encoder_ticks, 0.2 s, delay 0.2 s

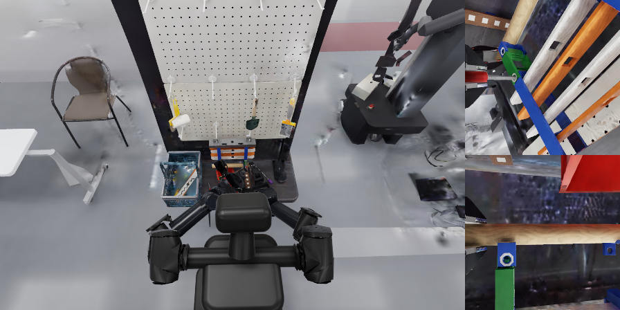R joints -31 -16 66 -53 39 18 -33, 602 -85 127, 95 30 -1, 1 0 100, 24. L joints -22 22 -51 -101 87 1 40, 517 -35 224, 78 -43 -47, 4 -71 71, 12. Camera -156 18 1342, 57 1 -82, 0 -100 -1
1692,1867,2794,1450,2492,2247,1669,24,1798,2295,1468,903,3038,2063,2501,12

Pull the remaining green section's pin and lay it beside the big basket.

1692,1867,2794,1450,2492,2247,1669,0,1817,2307,1463,872,3028,2054,2512,0
